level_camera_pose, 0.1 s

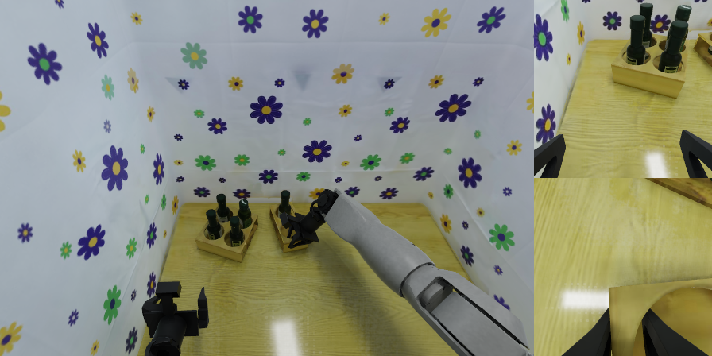R 83 764 515, -55 82 -13, -19 3 98, 23. L -200 636 284, -5 40 92, 100 2 4, 89. Base. Camera 808, 0 67 74, 100 0 0
R521691379445582487481503598023 L450659321495540592600502504089 B500500500

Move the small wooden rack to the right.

R521690380444582488481501598000
